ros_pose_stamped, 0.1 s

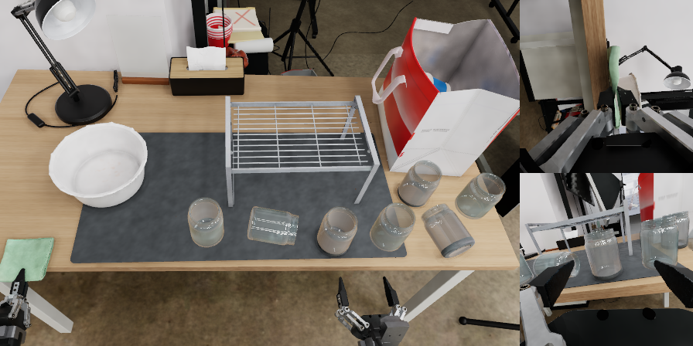R 440 -246 79, 100 5 4, 6 -98 -20, 101. L 499 483 6, 100 8 1, -1 0 100, 7. Camera 153 14 857, 58 -6 -81, -5 -100 4
right_pose: {position: {x: 0.4400, y: -0.2462, z: 0.0788}, orientation: {x: -0.690, y: 0.052, z: -0.716, w: 0.093}}
right_gripper: {position: 0.1014}
left_pose: {position: {x: 0.4991, y: 0.4833, z: 0.0058}, orientation: {x: 0.479, y: 0.517, z: 0.521, w: 0.481}}
left_gripper: {position: 0.0070}

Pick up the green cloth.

left_pose: {position: {x: 0.4999, y: 0.4802, z: 0.0439}, orientation: {x: 0.481, y: 0.519, z: 0.520, w: 0.479}}
left_gripper: {position: 0.0000}
